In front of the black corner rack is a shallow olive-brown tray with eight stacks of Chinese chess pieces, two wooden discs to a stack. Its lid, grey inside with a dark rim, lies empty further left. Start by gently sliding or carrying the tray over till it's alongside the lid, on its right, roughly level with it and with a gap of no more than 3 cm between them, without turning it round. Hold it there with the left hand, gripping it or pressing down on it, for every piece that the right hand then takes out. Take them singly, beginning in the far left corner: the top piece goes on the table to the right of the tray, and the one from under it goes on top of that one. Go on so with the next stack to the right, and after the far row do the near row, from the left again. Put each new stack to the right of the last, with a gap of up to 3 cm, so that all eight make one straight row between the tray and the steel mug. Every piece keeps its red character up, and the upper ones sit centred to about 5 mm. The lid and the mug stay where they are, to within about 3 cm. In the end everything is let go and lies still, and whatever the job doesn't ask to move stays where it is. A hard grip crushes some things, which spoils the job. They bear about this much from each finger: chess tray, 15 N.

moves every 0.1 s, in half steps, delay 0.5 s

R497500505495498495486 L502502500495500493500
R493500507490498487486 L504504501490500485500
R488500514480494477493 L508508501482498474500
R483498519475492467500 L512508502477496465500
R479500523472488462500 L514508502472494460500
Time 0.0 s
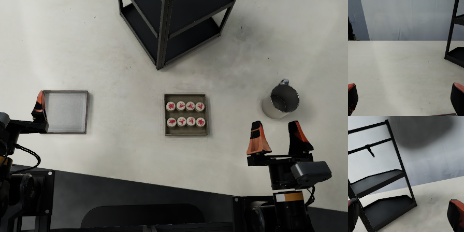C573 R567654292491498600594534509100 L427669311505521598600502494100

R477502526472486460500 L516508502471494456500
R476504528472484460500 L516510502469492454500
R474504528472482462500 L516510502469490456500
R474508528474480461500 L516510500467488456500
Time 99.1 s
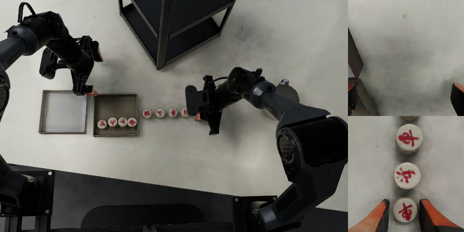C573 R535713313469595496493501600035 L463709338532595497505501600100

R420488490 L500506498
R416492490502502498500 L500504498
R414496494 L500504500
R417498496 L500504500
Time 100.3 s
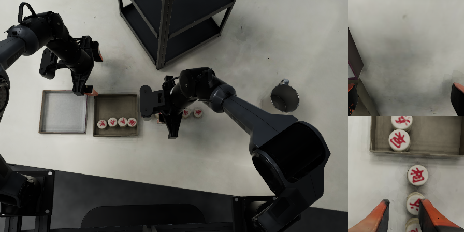C573 R506705308471595494493504600035 L463709338532595497505501600100

R418496490 L498504500
R417500488 L500504498
R422502489 L500504500
R430502492 L500504500
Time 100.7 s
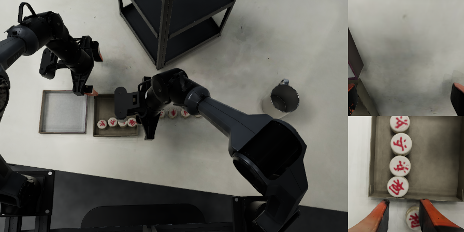C573 R494705307471596496494502600035 L463709338532595497505501600100

R445500494 L500504500
R461500496 L500504498
R471502498 L498504498
R482510499 L498506500
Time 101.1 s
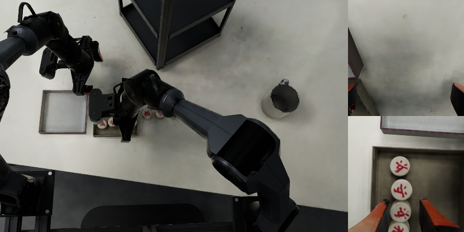C573 R478706305471596496495502600035 L463709338532595497505501600100

R490514501 L500504500
R494514501 L500504498
R494514503 L500504498
R494514503 L500504498
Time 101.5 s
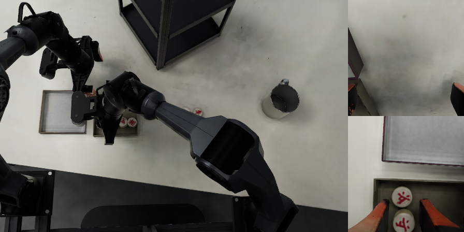C573 R469707304471596496495503600035 L463709338532595497505501600100

R494516503 L500504500
R494512503 L498504500
R494510501 L500504498
R494508501 L500504500
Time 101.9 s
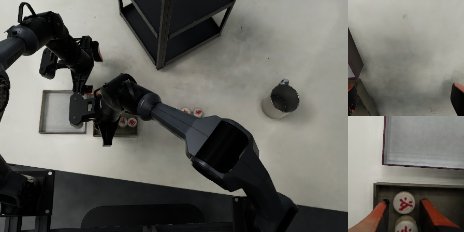C573 R469710303473596495495504600035 L463709338532595497505501600100

R494504501 L500504500
R494502499 L500504498
R494500499 L500504498
R494500499 L498504500
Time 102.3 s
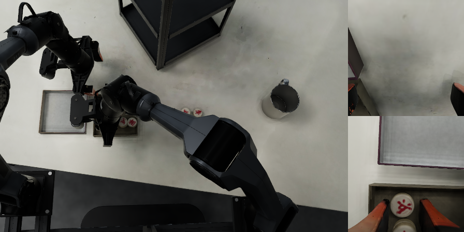C573 R469712304473596495496504600035 L463709338532595497505501600100

R494500499 L500504500
R494500499 L500504500
L498504500
L500504500
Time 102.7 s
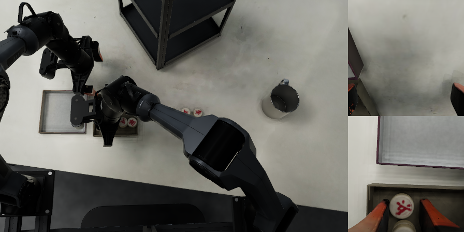C573 R469713304473596496496503600035 L463709338532595497505501600100

L500504498
L500504498
L500504500
L498506500
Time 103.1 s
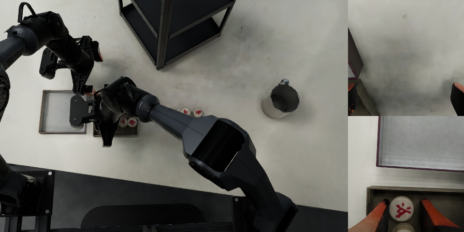C573 R468713304472596497495502600035 L463709338532595497505501600100

L498504500
R500500502500502500481 L500504498
R502500500500502500481 L500504500
R502500500500502500490 L500504500
R500500500500502500493 L500504500
R502500500500500500493 L500504498
R502500500500500500493 L500504500
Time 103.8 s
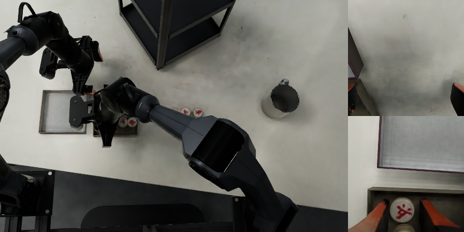C573 R468713304472596497495502600030 L463709338532595497505501600100

R498480500 L500504500
R496460501 L500504500
R498448500 L500504498
R496438501 L500504500
R505454503 L500504500
R515474506 L500504498
R544488510 L498504498
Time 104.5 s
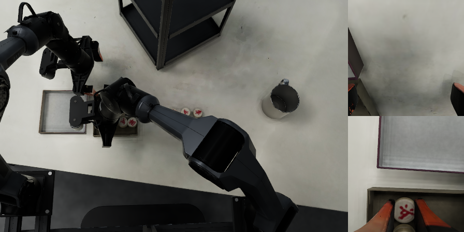C573 R468713304472596497496502600024 L463709338532595497505501600100

R571494516 L500506500
R580492521 L500504500
R578488523 L498504500
R578488521503498506490 L500504498
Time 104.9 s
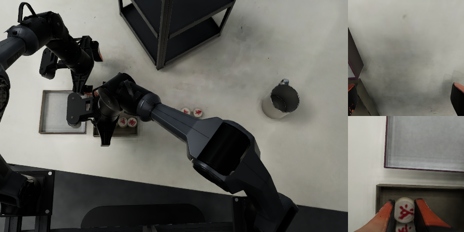C573 R468707303472596496496503600024 L463709338532595497505501600100

R578488519503498506490 L500504498
R578490519 L500506498
R578490519 L498504500
R578490519 L500504500
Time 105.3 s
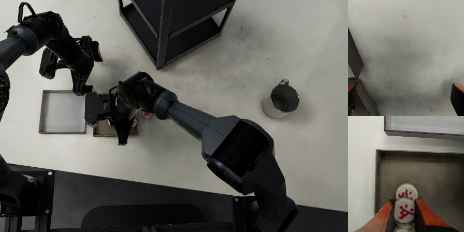C573 R480707304474596496495503600024 L463709338532595497505501600100

R578490519 L500504500
R580490519 L500504498
R578490519 L500504498
R580490519 L500504500
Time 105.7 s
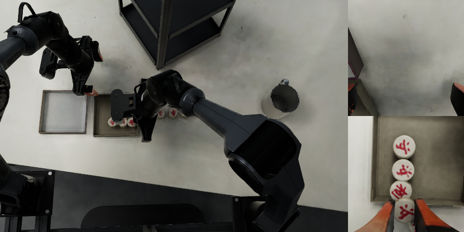C573 R494707306473596495494503600024 L463709338532595497505501600100

R582492518503498504490 L500504500
R579492517 L500504498
R577496515 L498504500
R571498514 L500504500
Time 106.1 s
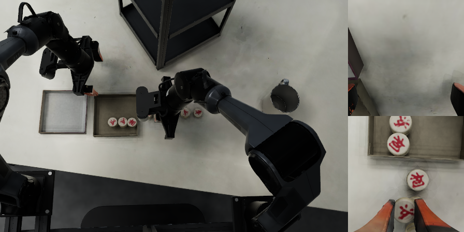C573 R508706308472596495494503600024 L463709338532595497505501600100

R560500509 L500504500
R550498507 L500504498
R535496505 L500504500
R525502502 L500504500
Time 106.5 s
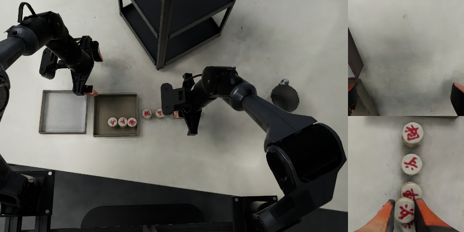C573 R521706311472596496494502600024 L463709338532595497505501600100

R516506500 L500504498
R512510498 L500504498
R506506501 L498504500
R503510504 L500504500
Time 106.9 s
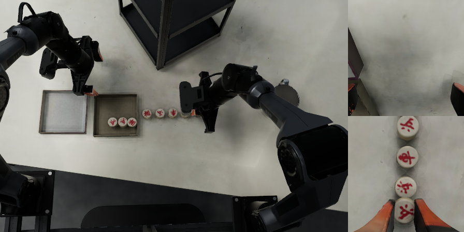C573 R532707313471596497494501600023 L463709338532595497505501600100

R501514504 L500504500
R500518502 L500504500
R500518502 L500504498
R500512502 L500504498
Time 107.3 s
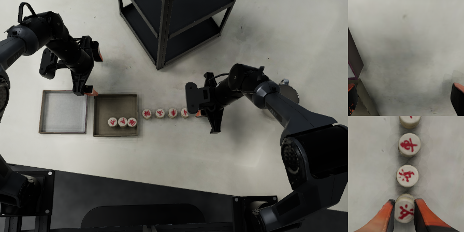C573 R535708313471596496493502600023 L463709338532595497505501600100

R500506502 L500504500
R500502502 L500506500
L500504498
L500504500
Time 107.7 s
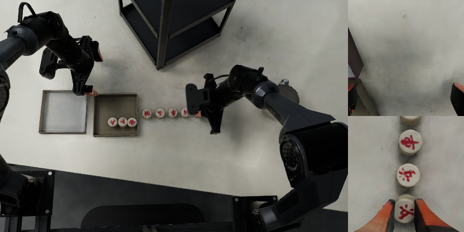C573 R536710313471596497493501600023 L463709338532595497505501600100

L500504500
L500504498
L500504498
L500504500
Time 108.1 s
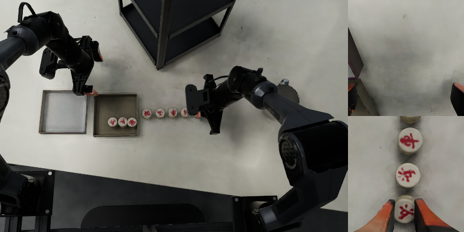C573 R536711313470595497493501600023 L463709338532595497505501600100

L500506500
L500504498
L500504498
L500504500
